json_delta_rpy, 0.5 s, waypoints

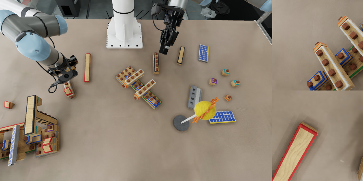R 375 -306 106, -37 -10 -92, 54 -83 -13, 64. L 382 185 245, 63 -24 -74, -77 -8 -63, 43. Camera 800 5 697, -43 7 -90, 6 100 5

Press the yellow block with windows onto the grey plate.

{"right": {"position": {"x": 24.5, "y": 211.9, "z": 52.6}, "rotation": {"roll": -18.1, "pitch": 8.9, "yaw": -29.7}, "grip": 0.27}, "left": {"position": {"x": -26.8, "y": -62.5, "z": 15.9}, "rotation": {"roll": -0.5, "pitch": -4.8, "yaw": -2.9}}}
